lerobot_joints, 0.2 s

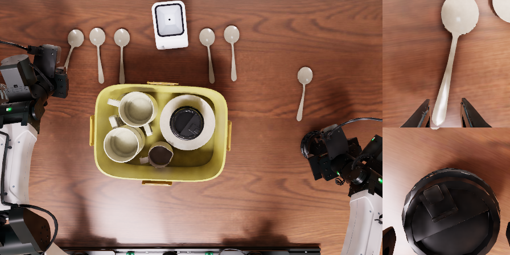R joints -34 110 75 -47 -11 -57, 329 -436 68, 20 9 -98, 41 -91 0, 91. L joints 7 131 99 -31 9 15, 546 298 57, 46 -8 -88, -17 -99 0, 25. Camera 458 -52 1018, -7 -1 -100, 1 -100 1
{"right_j1.pos": -34.2, "right_j2.pos": 110.2, "right_j3.pos": 74.6, "right_j4.pos": -46.8, "right_j5.pos": -11.1, "right_j6.pos": -57.4, "right_grip.pos": 99, "left_j1.pos": 7.4, "left_j2.pos": 130.9, "left_j3.pos": 99.3, "left_j4.pos": -31.0, "left_j5.pos": 9.0, "left_j6.pos": 15.3, "left_grip.pos": 27}

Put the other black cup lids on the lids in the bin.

{"right_j1.pos": -34.1, "right_j2.pos": 111.1, "right_j3.pos": 74.8, "right_j4.pos": -46.6, "right_j5.pos": -11.2, "right_j6.pos": -57.4, "right_grip.pos": 100, "left_j1.pos": 7.4, "left_j2.pos": 130.9, "left_j3.pos": 99.3, "left_j4.pos": -31.0, "left_j5.pos": 9.0, "left_j6.pos": 15.3, "left_grip.pos": 28}
